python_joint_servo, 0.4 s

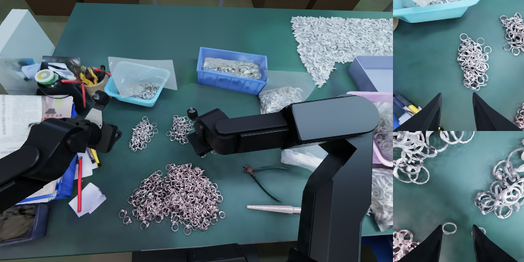R joints 74 162 -83 -112 -120 -66 72, 488 -34 24, 1 0 -100, 41 -91 0, 37. L joints -61 -117 77 123 105 34 -63, 524 237 105, 47 -22 -85, -42 -91 0, 37. Torso joints 240. Base. Camera 264 46 583, 46 -9 -88, -9 -99 6
right.servo_j([1.288, 2.820, -1.449, -1.947, -2.088, -1.157, 1.256])
right.gripper.move(0.037)
left.servo_j([-1.065, -2.050, 1.345, 2.139, 1.841, 0.594, -1.103])
left.gripper.move(0.037)
torso.move(0.240)
base.move(0.000, 0.000, 0.000)

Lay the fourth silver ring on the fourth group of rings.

right.servo_j([1.288, 2.828, -1.454, -1.957, -2.088, -1.155, 1.255])
right.gripper.move(0.038)
left.gripper.move(0.038)
